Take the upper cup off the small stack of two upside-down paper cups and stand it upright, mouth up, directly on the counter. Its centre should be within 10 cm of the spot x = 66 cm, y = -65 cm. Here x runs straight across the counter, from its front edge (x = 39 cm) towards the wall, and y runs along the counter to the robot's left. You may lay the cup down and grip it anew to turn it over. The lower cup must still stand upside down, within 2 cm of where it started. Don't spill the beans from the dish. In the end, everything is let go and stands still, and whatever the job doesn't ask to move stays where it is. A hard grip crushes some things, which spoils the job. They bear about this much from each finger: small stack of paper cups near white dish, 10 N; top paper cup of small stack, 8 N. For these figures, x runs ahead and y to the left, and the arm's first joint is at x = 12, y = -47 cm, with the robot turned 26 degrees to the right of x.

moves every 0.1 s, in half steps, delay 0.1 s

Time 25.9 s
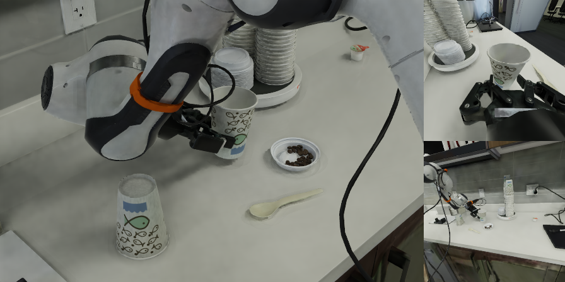C535 R507660485579547538544500410066e525552400

R502534503504502491500
R503530501501502494500
R502526499
R502522499
R502518496
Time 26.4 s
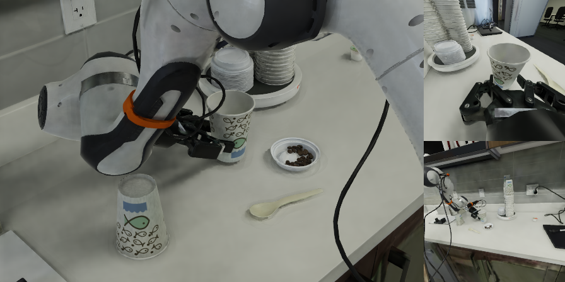C535 R507662486581543539543501410066e522557400

R502516496
R504518495
R504516495
R502514496
R501508497
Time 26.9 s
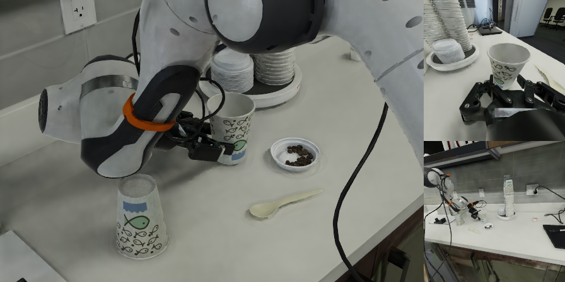C535 R507664486582543539543500410066e522558401

hold
hold
hold
R500502500498500501518
R500502500498500501518
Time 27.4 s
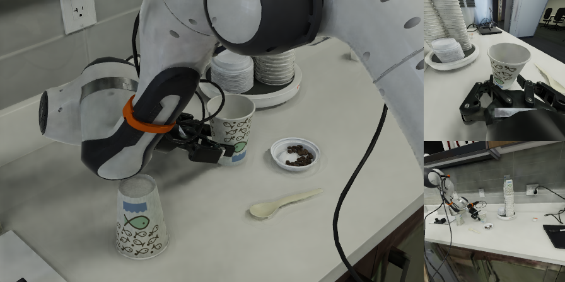C535 R507664486582543539543500410068e522558401

R479490489498500501516
R460476480498500501507
R442454470
R432434462
R428414455
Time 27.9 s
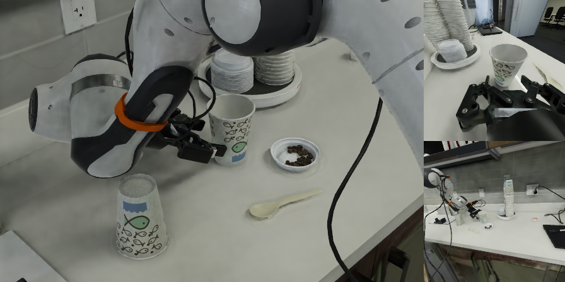C535 R501660484581543540543501410084e521558399

R428400455
R452420464493500500500
R475446475493500500500
R495474484493502500500
R507490489493502500500
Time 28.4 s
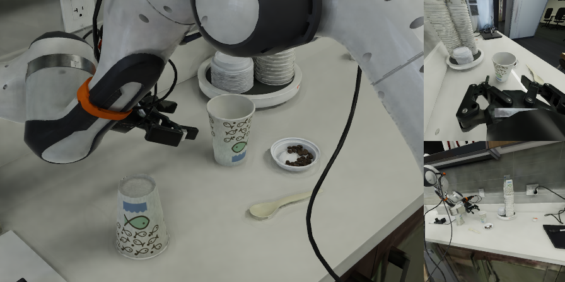C535 R491648480581542540544502410084e518555395

R508496490493502500500
R506496491493502500500
R506494494
R505492497
R503492498
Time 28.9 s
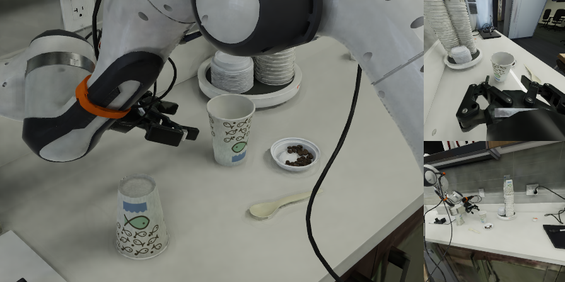C535 R492649479582543538543499410084e518555395

R502494499
R502496499
hold
hold
hold
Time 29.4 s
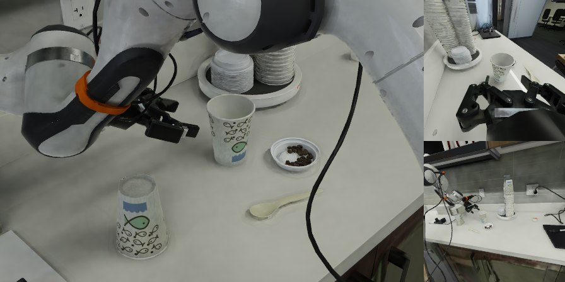C535 R492648479582544538542499409084e518554395

hold
hold
hold
hold
hold
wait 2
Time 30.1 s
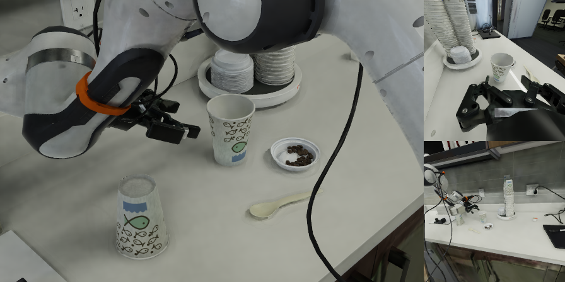C535 R492648478582543538542499409084e518554395

hold
hold
hold
hold
hold
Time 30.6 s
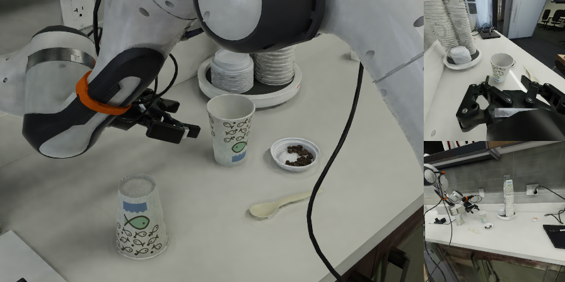C535 R492648478582543538543499409084e518554395

hold
hold
hold
hold
hold
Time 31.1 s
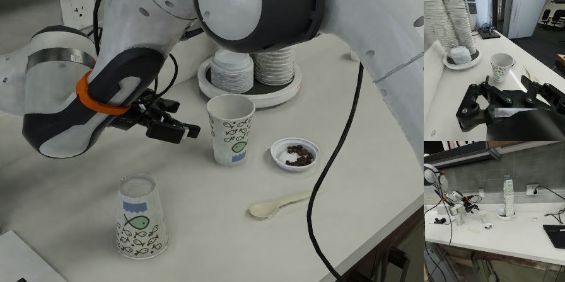C535 R492648478582543538543499409084e518554395

done
